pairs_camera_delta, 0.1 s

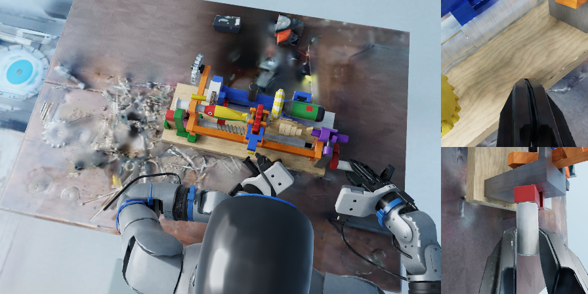R 258 40 811, -39 -57 72, 13 -81 -57, 17. L 121 34 867, 55 -56 63, 66 74 8, 0. Camera 859, 0 -31 -95

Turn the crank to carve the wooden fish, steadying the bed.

R: position x=+0 y=+0 z=+0 grip=-14 | L: position x=-5 y=+19 z=+15 rotation rx=-3.5 ry=-2.8 rz=+2.9
